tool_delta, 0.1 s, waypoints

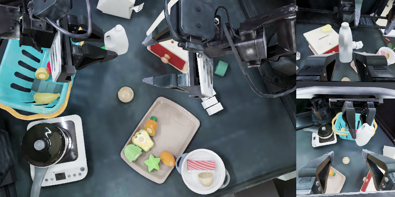R 2 399 136, -85 53 0, 0 0 100, 60. L -72 432 175, 84 54 10, 22 -16 -96, 25. Camera 707, 0 99 17, 100 0 0

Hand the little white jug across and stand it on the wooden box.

R466470521506482487502 L501472530517493497475
